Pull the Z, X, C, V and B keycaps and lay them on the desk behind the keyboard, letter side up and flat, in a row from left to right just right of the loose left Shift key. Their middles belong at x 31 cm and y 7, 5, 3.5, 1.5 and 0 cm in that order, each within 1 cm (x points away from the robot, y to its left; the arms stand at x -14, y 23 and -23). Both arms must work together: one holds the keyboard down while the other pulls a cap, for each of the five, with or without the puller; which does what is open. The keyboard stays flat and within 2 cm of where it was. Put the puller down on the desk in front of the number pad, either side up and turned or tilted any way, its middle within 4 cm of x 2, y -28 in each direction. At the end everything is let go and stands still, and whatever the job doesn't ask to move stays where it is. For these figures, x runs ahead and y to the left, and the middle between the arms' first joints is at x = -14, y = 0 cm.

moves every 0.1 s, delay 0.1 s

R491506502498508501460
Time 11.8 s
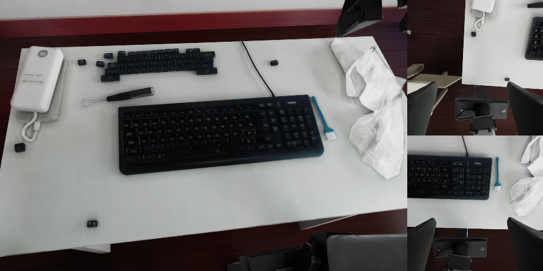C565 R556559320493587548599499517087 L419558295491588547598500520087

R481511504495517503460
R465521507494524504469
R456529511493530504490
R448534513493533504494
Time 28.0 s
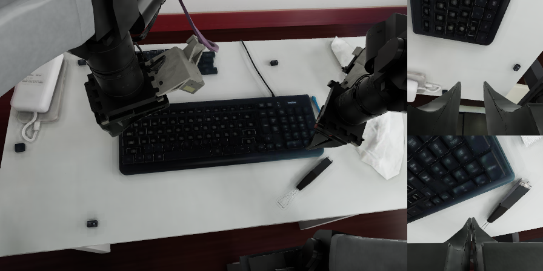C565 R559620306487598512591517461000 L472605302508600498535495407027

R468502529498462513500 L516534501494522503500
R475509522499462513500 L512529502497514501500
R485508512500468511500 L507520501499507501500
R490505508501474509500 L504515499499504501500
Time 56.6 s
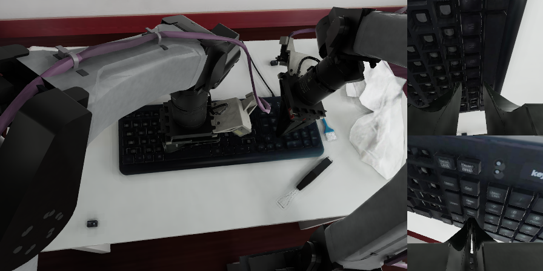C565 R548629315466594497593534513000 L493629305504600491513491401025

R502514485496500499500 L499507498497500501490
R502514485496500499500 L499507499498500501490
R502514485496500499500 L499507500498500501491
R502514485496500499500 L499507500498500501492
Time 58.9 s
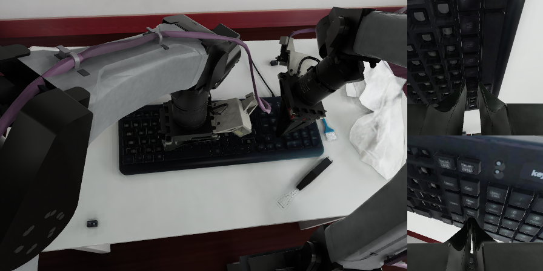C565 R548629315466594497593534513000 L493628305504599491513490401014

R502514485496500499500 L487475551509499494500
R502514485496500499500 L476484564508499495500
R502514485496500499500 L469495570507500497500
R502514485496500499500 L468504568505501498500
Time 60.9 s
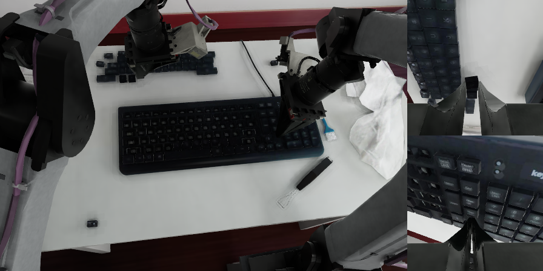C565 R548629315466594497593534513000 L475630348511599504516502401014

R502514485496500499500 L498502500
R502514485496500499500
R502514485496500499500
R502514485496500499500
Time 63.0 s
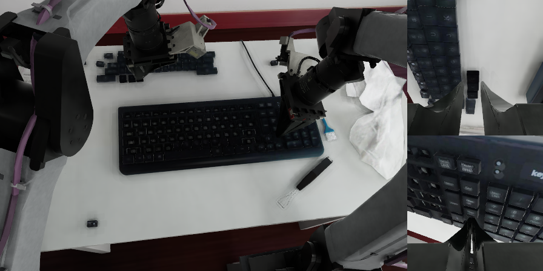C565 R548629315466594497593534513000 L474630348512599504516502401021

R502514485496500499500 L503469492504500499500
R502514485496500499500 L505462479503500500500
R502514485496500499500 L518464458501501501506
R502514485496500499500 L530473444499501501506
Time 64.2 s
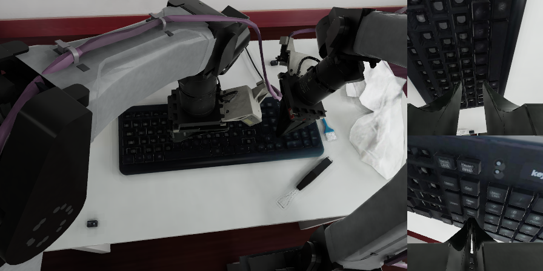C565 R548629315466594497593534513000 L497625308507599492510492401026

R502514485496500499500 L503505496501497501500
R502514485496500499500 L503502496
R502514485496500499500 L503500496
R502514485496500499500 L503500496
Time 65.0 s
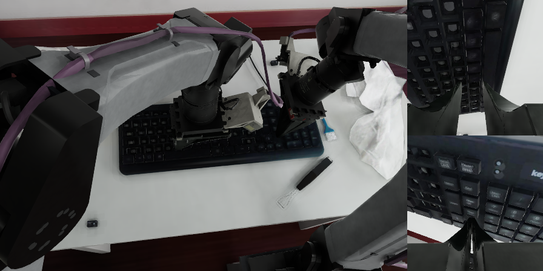C565 R548629315466594497593534513000 L498627306507599492513491401026

R502514485496500499500
R502514485496500499500
R502514485496500499500
R502514485496500499500
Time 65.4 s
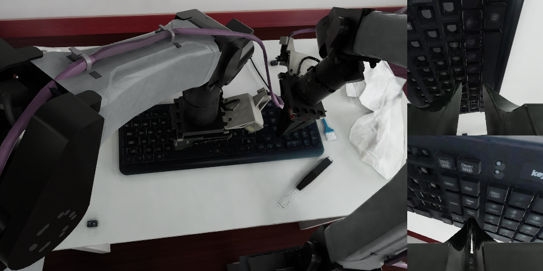C565 R548629315466594497593534513000 L498627306506600493513492401026

R502514485496500499500 L500503499499500500500
R502514485496500499500 L500506498498500501500
R502514485496500499500 L499509498
R502514485496500499500 L499508498
R502514485496500499500 L499511497497500502500
R502514485496500499500 L498513497496500503500
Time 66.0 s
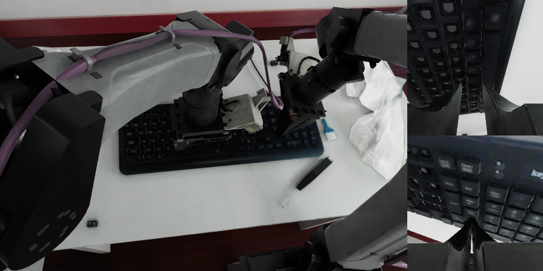C565 R548629315466594497593534513000 L498627306506600493513492401026

R502514485496500499500 L498515496495500503500
R502514485496500499500 L498516496495500503500
R502514485496500499500 L498516497495500503500
R502514485496500499500 L498514497496500503500
R502514485496500499500 L498513497496500503500
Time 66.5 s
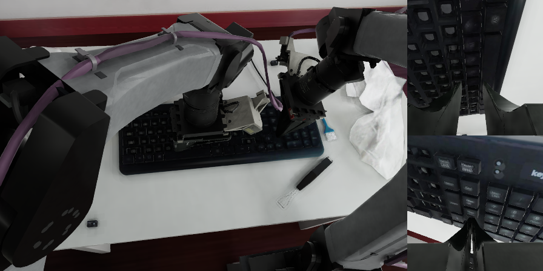C565 R548629315466594497593534513000 L498628306505600492513491401026

R502514485496500499500 L498512497496500502500
R502514485496500499500 L498512497496500502495
R502514485496500499500 L499509498497500502495
R502514485496500499500 L499506498498500501490
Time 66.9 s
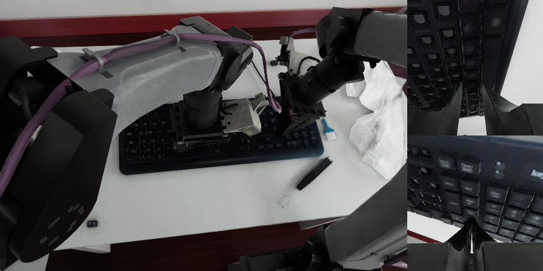C565 R548629315466594497593534513000 L498630305504599491513490401023

R502514485496500499500 L500506499498500501490
R502514485496500499500 L499506500498501501491
R502514485496500499500 L499506500498501501492
R502514485496500499500 L500507499498501500493
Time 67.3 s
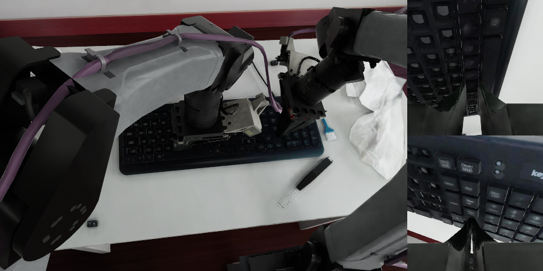C565 R548629315466594497593534513000 L498630305503599490514490401015

R502514485496500499500 L499506499498500500495
R502514485496500499500 L499506499498500500495
R502514485496500499500 L499506499498500500505
R502514485496500499500 L499506499
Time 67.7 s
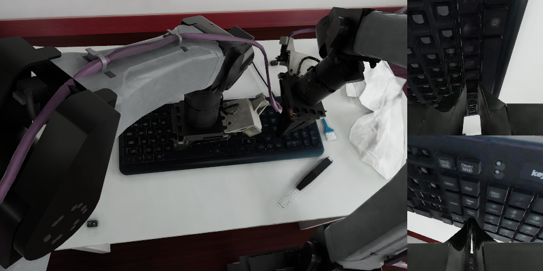C565 R548629315466594497593534513000 L498630305503599490514490401014

R502514485496500499500 L499506499
R502514485496500499500 L499506499
R502514485496500499500 L500506499
R502514485496500499500 L500506499
R502514485496500499500 L500506499
R502514485496500499500 L499506499
R502514485496500499500 L501488501502501497500
R502514485496500499500 L503469504506501495500
R502514485496500499500 L503470504505501495500
R502514485496500499500 L504471505506500495500
R502514485496500499500 L504471505506500495500
R502514485496500499500 L504471505506500495500
R502514485496500499500 L499467517507500494500
R502514485496500499500 L495464529508500494500
R502514485496500499500 L486467550510500493500
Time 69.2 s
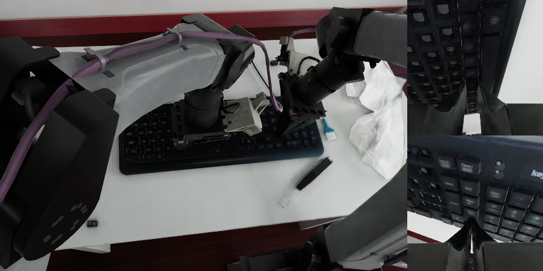C565 R548629315466594497593534513000 L497628306503599490513490401014

R502514485496500499500 L477476567512499493500
R502514485496500499500 L469487572511499494500
R502514485496500499500 L467499570508500497500
R502514485496500499500 L467505567506502498500
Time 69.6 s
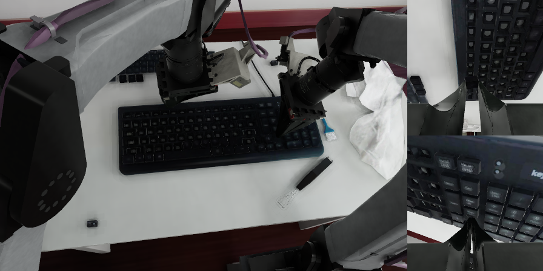C565 R548629315466594497593534513000 L491619326511599503518501402014

R502514485496500499500 L468503568507502498500
R502514485496500499500 L474509556507502498500
R502514485496500499500 L479516543506502497500
R502514485496500499500 L488520521501503499500
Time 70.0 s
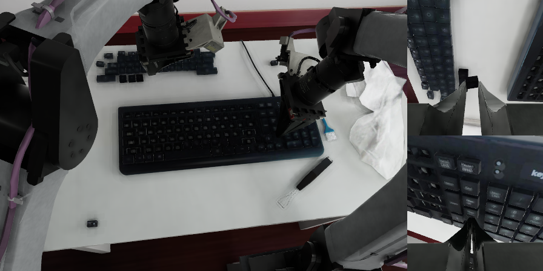C565 R548629315466594497593534513000 L481622346512599508520506402014

R502514485496500499500 L495521512499503499500
R502514485496500499500 L498516506
R502514485496500499500 L498512503500502499500
R502514485496500499500 L498507502
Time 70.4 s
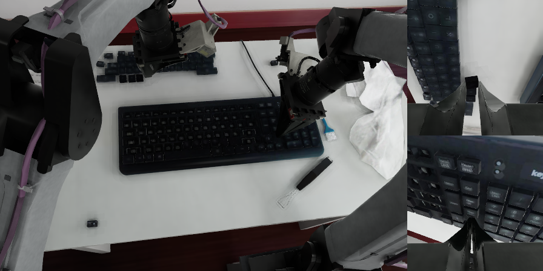C565 R548629315466594497593534513000 L479629348512599507518505402014

R502514485496500499500 L497506499
R502514485496500499500 L497503501
R502514485496500499500 L498503501
R502514485496500499500 L498503501
R502514485496500499500 L497503501
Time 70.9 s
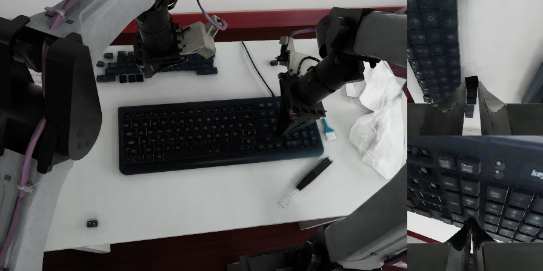C565 R548629315466594497593534513000 L479630348511599507517505402014

R502514485496500499500 L497502501
R502514485496500499500 L498500501
R502514485496500499500 L498499502
R502514485496500499500
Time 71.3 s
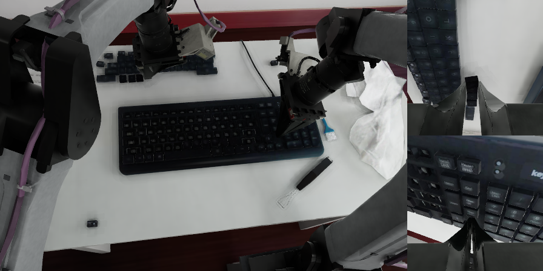C565 R548629315466594497593534513000 L478631348512599506517504401014

R502514485496500499500
R502514485496500499500
R502514485496500499500
R502514485496500499500 L500503499499499500500
R502514485496500499500 L499506498
R502514485496500499500 L499509498498499500500
R502514485496500499500 L498510496497499501500
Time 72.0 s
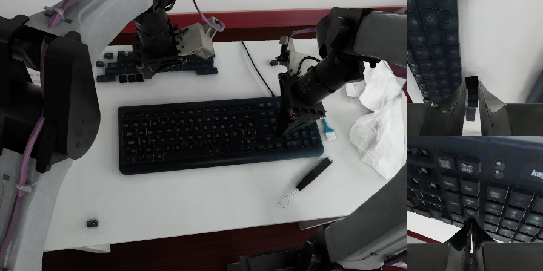C565 R548629315466594497593534513000 L478631349513599506517504401014

R502514485496500499500 L499509496497500501514
R502514485496500499500 L499509496497500501506
R502514485496500499500 L499507497
R502514485496500499500 L499504498498500501500
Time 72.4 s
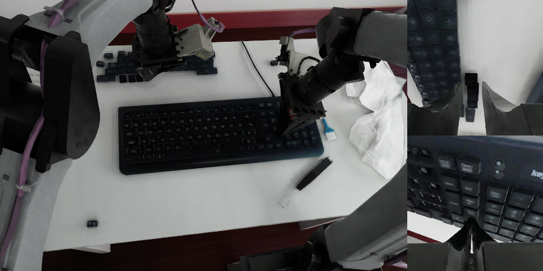C565 R548629315466594497593534513000 L478631349513599506517504401022

R502514485496500499500 L500499500499500500500
R502514485496500499500 L500493501501500500500
R502514485496500499500 L501480504504500499500
R502514485496500499500 L502467506507500498500
R502514485496500499500 L501468505507500498500
R502514485496500499500 L501469505506500498500
R502514485496500499500 L501474503505500499500
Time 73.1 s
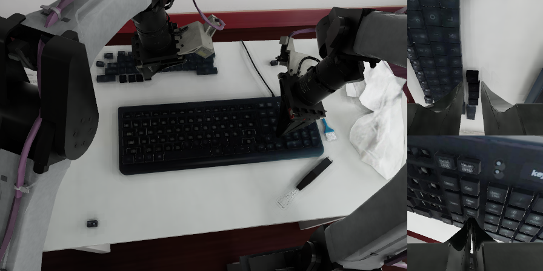C565 R548629315466594497593534513000 L478629349513599508517506402021

R502514485496500499500 L501481502504500499500
R502514485496500499500 L503475490502500500500
R502514485496500499500 L505468477
R502514485496500499500 L518469456499501501506
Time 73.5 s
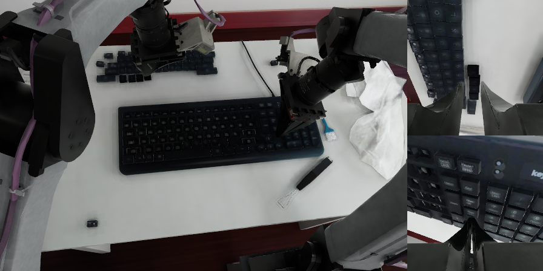C565 R548629315466594497593534513000 L478626348514599509517506402021

R502514485496500499500 L531477442496501502506
R502514485496500499500 L547489434495501503500
R502514485496500499500 L551498431494500504500
R502514485496500499500 L546502434493499505500
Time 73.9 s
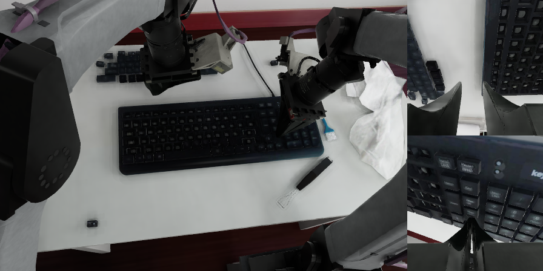C565 R548629315466594497593534513000 L488620329513599503512501401026

R502514485496500499500 L540501440494497505500
R502514485496500499500 L530506454495496504500
R502514485496500499500 L522512464495496504500
R502514485496500499500 L511514478497496503500
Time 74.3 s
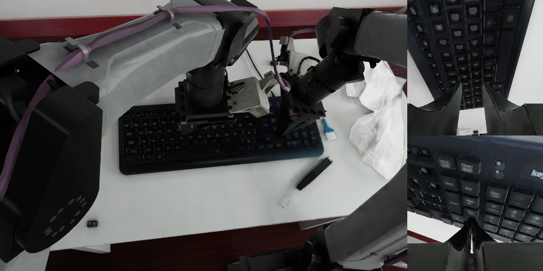C565 R548629315466594497593534513000 L501622311508599494509493401026

R502514485496500499500 L506514488499497502500
R502514485496500499500 L503510492499498502500
R502514485496500499500 L503505494
R502514485496500499500 L504503495
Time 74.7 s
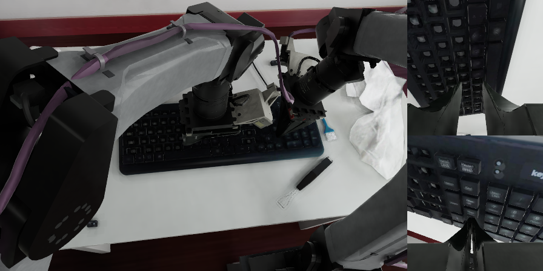C565 R548629315466594497593534513000 L502625308507599493512492401026

R502514485496500499500 L504503495
R502514485496500499500 L504503495
R502514485496500499500 L504503495
R502514485496500499500 L503503496
R502514485496500499500 L501503498
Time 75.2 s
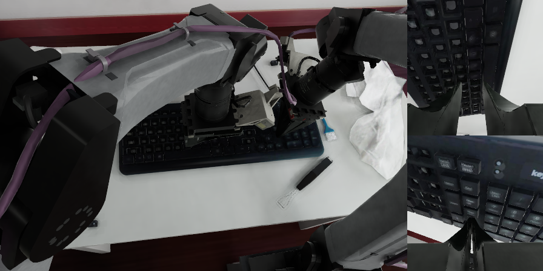C565 R548629315466594497593534513000 L503625307507599493512492401026

R502514485496500499500 L499503500
R502514485496500499500 L498503500
R502514485496500499500 L498503500
R502514485496500499500 L498503500
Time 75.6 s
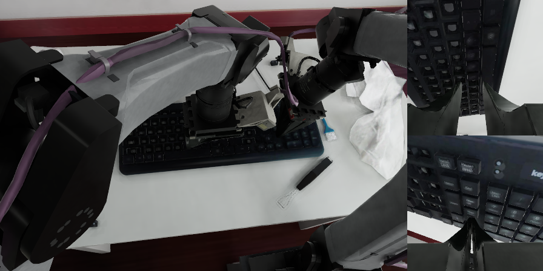C565 R548629315466594497593534513000 L503625307507599493512492401026

R502514485496500499500 L499503500
R502514485496500499500 L499503500
R502514485496500499500 L499503500
R502514485496500499500
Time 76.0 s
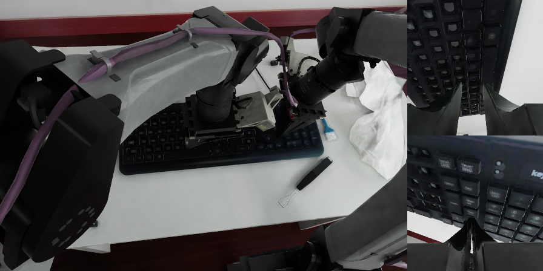C565 R548629315466594497593534513000 L503626307506600493513492401026

R502514485496500499500
R502514485496500499500
R502514485496500499500 L499504499
R502514485496500499500 L498508498499500501500
R502514485496500499500 L498510498498500502500
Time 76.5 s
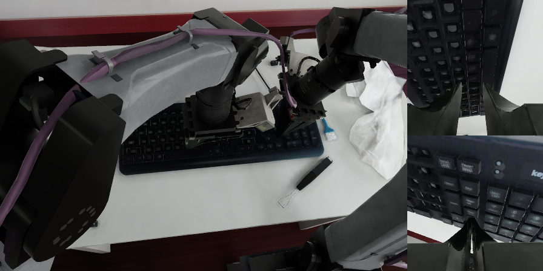C565 R548629315466594497593534513000 L503627307506600493513492401026

R502514485496500499500 L499508499
R502514485496500499500 L499507499498500501500
R502514485496500499500 L499506499
R502514485496500499500 L499507499498500501500
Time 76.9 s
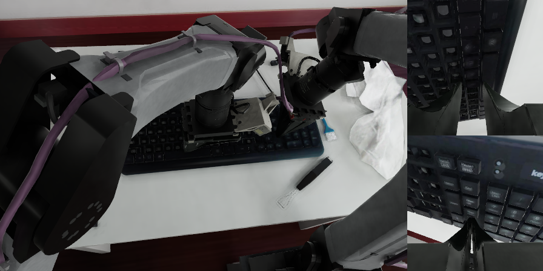C565 R548629315466594497593534513000 L502630306504599490513490401026

R502514485496500499500 L499507498
R502514485496500499500 L499507499
R502514485496500499500 L499507499
R502514485496500499500 L499507499
R502514485496500499500 L499507499
R502514485496500499500 L499507499498500501495
R502514485496500499500 L499507499498500501495
R502514485496500499500 L499507498498500501490
R502514485496500499500 L499507499498500501490
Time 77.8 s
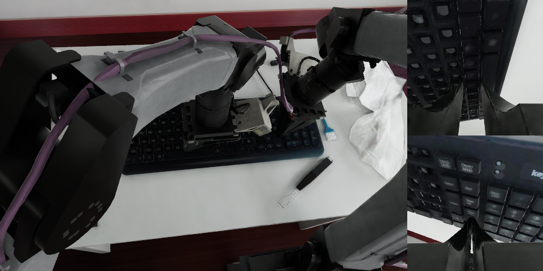C565 R548629315466594497593534513000 L502630306504599490513490401021

R502514485496500499500 L499507500498500501491
R502514485496500499500 L499507500499500501492
R502514485496500499500 L499507499498500501493
R502514485496500499500 L499507499498500501493
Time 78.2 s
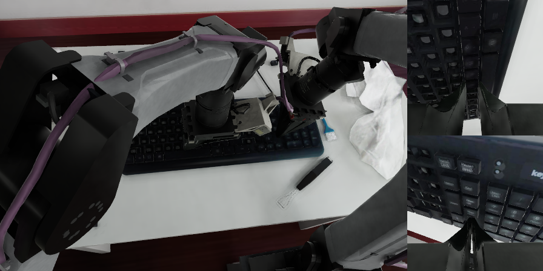C565 R548629315466594497593534513000 L502630306503599490513490401015

R502514485496500499500 L499507499498500500495
R502514485496500499500 L499507499498500500495
R502514485496500499500 L499507499498501500505
R502514485496500499500 L499507499
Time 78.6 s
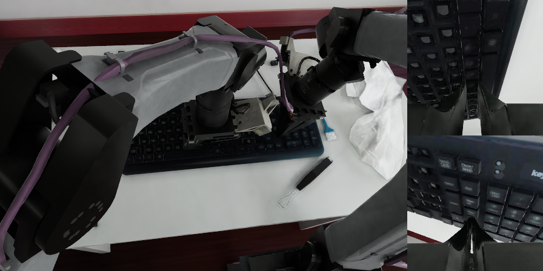C565 R548629315466594497593534513000 L502630306503599490513490401014

R502514485496500499500 L499507499
R502514485496500499500 L499507499
R502514485496500499500 L499507499
R502514485496500499500 L499507499
R502514485496500499500 L499507499
R502514485496500499500 L499507499
R502514485496500499500 L501489501501500498500
R502514485496500499500 L503470503505500495500
R502514485496500499500 L503471504505500495500
R502514485496500499500 L504472505505500495500
R502514485496500499500 L504472505505501495500
R502514485496500499500 L504472505505501495500
R502514485496500499500 L499469517506500495500
R502514485496500499500 L495464529508500494500
R502514485496500499500 L486467550510499493500
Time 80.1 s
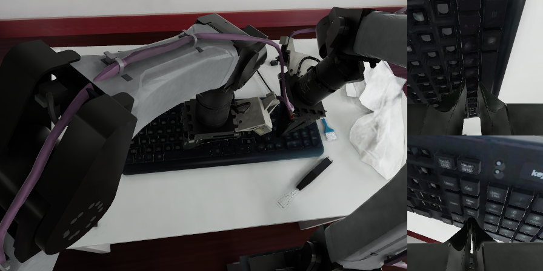C565 R548629315466594497593534513000 L502628307504599491513490401014

R502514485496500499500 L476476566512498493500
R502514485496500499500 L469485573512499494500
R502514485496500499500 L467497571509500497500
R502514485496500499500 L467505568507501498500
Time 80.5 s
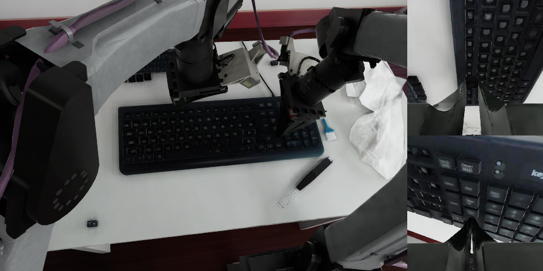C565 R548629315466594497593534513000 L495619327512599504518501402014

R502514485496500499500 L468505568508502498500
R502514485496500499500 L473509556507502498500
R502514485496500499500 L478515544507502498500
R502514485496500499500 L487520523502503499500
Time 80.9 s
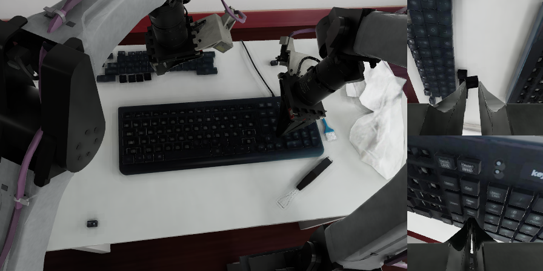C565 R548629315466594497593534513000 L485622346513598511520508402014

R502514485496500499500 L495521511499503500500
R502514485496500499500 L498516505
R502514485496500499500 L498512503499502499500
R502514485496500499500 L498507503
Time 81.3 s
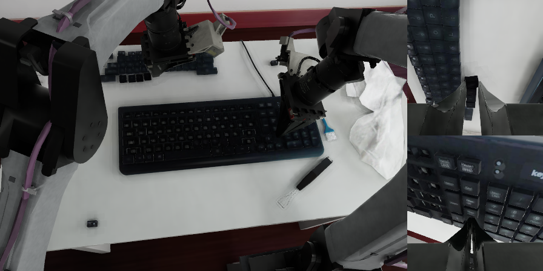C565 R548629315466594497593534513000 L483628349513599509518507402014

R502514485496500499500 L498507501
R502514485496500499500 L498507500
R502514485496500499500 L498507500
R502514485496500499500 L498507500
R502514485496500499500 L498507500
R502514485496500499500 L498506500
